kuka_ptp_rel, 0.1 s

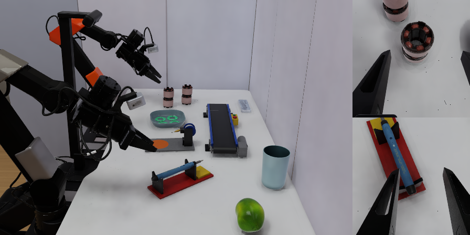R joints 1 61 -31 1 10 -12, 262 -293 149, 81 19 -55, 28 -96 7, 41. L joints 2 55 -30 9 0 1, 230 340 130, 76 4 -65, 4 -100 0, 68. Camera 354 -1099 573, -3 92 -40, 100 4 0

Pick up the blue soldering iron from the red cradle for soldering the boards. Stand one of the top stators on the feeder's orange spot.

R: PTP_REL {A1 0.45, A2 2.19, A3 -0.65, A4 -0.68, A5 1.25, A6 -1.44}
R: GRIP(40.5)
L: PTP_REL {A1 0.41, A2 2.34, A3 -0.93, A4 0.48, A5 -0.13, A6 0.12}
L: GRIP(66.7)
